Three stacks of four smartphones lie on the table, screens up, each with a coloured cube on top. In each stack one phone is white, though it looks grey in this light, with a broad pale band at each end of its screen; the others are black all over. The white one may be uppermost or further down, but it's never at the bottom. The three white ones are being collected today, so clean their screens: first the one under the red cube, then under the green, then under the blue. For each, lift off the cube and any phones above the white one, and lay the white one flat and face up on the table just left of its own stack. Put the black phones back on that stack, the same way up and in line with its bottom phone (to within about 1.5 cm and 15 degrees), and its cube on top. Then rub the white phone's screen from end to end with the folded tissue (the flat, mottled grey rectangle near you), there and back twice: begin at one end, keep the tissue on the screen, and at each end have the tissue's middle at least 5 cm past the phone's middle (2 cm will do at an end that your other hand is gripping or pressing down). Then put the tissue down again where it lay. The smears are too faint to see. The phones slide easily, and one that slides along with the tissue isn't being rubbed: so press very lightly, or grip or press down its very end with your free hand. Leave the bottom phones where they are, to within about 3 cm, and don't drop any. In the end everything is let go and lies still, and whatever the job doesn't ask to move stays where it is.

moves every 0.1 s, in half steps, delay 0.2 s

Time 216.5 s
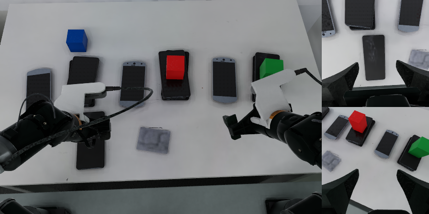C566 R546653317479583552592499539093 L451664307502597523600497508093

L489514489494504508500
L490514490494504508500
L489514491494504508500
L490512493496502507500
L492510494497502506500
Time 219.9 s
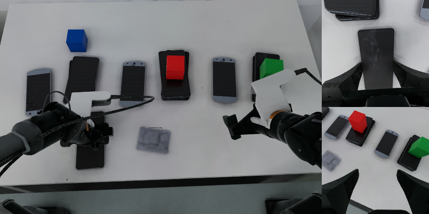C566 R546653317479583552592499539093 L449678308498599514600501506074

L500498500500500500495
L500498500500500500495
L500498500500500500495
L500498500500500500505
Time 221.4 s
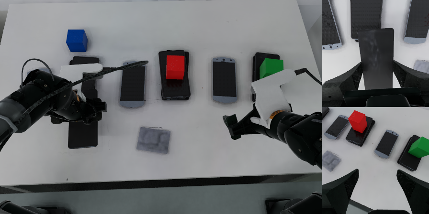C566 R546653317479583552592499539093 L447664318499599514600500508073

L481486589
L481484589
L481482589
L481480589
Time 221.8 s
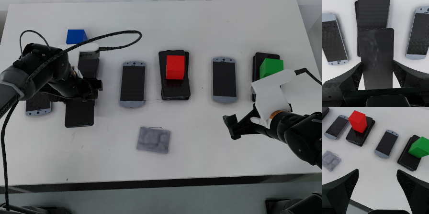C566 R546653317479583552592499539093 L443664333498599512600501508073

L488480559
L493498547
L494512540
L494518540506502500500
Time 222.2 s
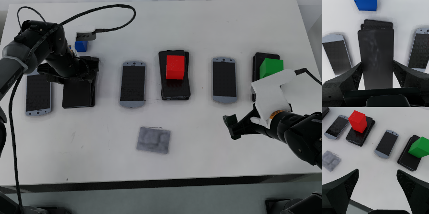C566 R546653317479583552592499539093 L440664345498599511600501508073

L495512541508502500500
L498500538511502500500
L500496531513502499500
L501494524511502497500
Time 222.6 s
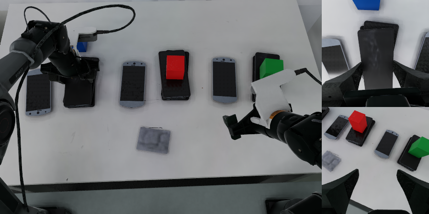C566 R546653317479583552592499539093 L439670348498600508600502508073

L500496520510502499500
L501498516510502499500
L501498513508502500500
L501500510508502500500
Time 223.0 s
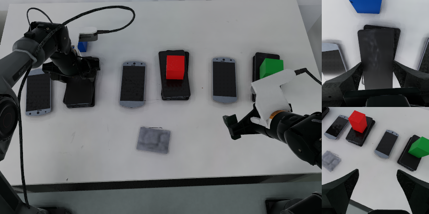C566 R546653317479583552592499539093 L438673351498600509600501508073

L501500507507502499500
L503496506506502500500
L501494504
L501494504
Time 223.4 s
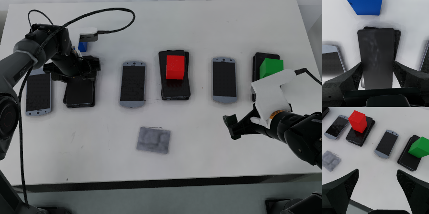C566 R546653317479583552592499539093 L438674351498599511600501508073

L501496504
L501496504
L501496504
L500496506
L500496506
L500496503503502500514
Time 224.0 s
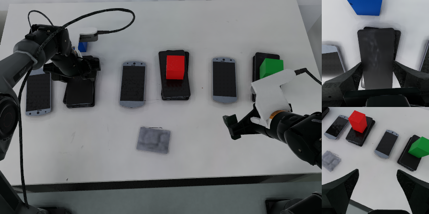C566 R546653317479583552592499539093 L438674351498599512600501508073

L500496503501502499514
L499496501500502500509
L500494500
L503494500
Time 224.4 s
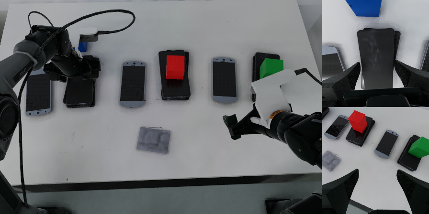C566 R546653317479583552592499539093 L438674352498599513600501507086

L501496501
L499474507501500499500
L497454514
L493448538506502500507
L488450559510502499508
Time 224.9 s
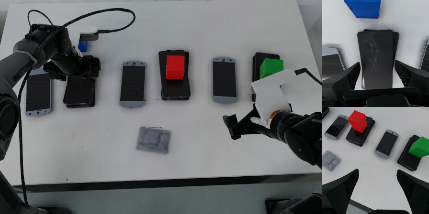C566 R546653317479583552592499539093 L439673352498599513600501506086

L487456572513502499500
L484466575511502500500
L485470576508504500500
L487470572508504500500
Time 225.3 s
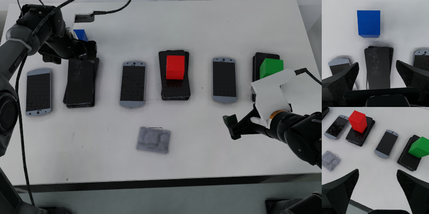C566 R546653317479583552592499539093 L437664363499598520600500505093

L488476554507502499500
L491482545507502499500
L494486542507502499500
L494486542507502499500
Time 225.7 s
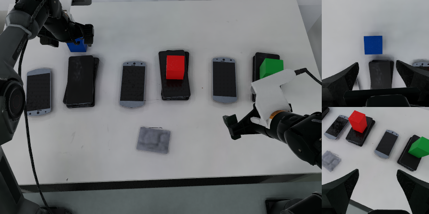C566 R546653317479583552592499539093 L435661374499597524600501503093

L494486537507502499500
L496486530507500499500
L497484525507500499500
L497484523507500499500
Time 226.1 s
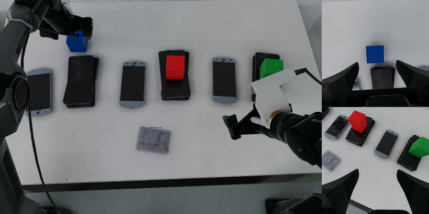C566 R546653317479583552592499539093 L434661380499597525600501502093

L497482523507500499500
L497482523507500499500
L497482523507500499500
L498482516507500499500
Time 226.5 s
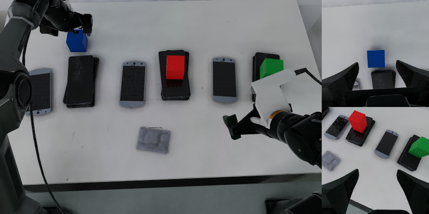C566 R546653317479583552592499539093 L433661383499596527600501501093

L499482510506500497500
L499482507
L500482506
L501482507
